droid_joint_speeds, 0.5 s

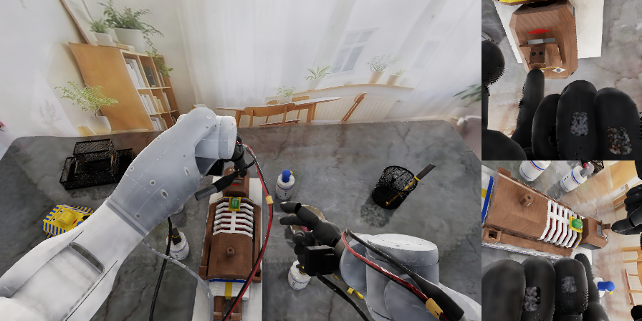R joints -100 -48 70 -135 82 45 -56, 373 -96 213, 67 74 -1, -15 14 98, 59, tips -35 -113 220, -17 -182 209, -6 -114 116, 1 -118 100, 4 -112 83. L joints 43 -85 -46 -67 60 28 -55, 559 -15 144, -29 -51 -81, 83 28 -47, 31, tips -16 148 195, -7 179 188, -14 134 98, -5 130 90, 3 129 80. Camera 98 -12 714, 66 -1 -75, -1 -100 0

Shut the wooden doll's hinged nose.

[0.00, 0.00, 0.00, 0.00, 0.00, 0.00, 0.00, 0.37, 0.000, 0.000, 0.000, 0.000, 0.000, 0.000, 0.000, 0.000, 0.000, 0.000, 0.000, 0.000, 0.000, 0.000, 0.000, 0.04, 0.02, 0.01, -0.04, 0.01, 0.02, 0.01, 0.65, 0.000, 0.000, 0.000, 0.000, 0.000, 0.000, 0.000, 0.000, 0.000, 0.000, 0.000, 0.000, 0.000, 0.000, 0.000]
